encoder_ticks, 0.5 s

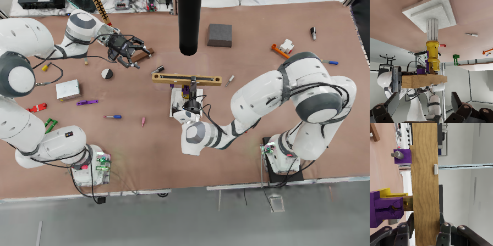R joints 49 21 40 -129 -94 76 58, 292 -54 292, 99 -11 0, 0 -1 100, 39. L joints 20 13 -37 -121 -60 97 -48, 399 169 319, -49 -81 -32, 86 -51 -1, 84. Camera -177 11 1164, 29 -1 -96, -6 -100 0
2610,2283,2508,577,974,2908,2708,39,2274,2192,1630,674,1364,3148,1497,84

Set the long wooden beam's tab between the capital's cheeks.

2617,2305,2501,577,963,2902,2723,0,2274,2192,1630,674,1364,3148,1497,84
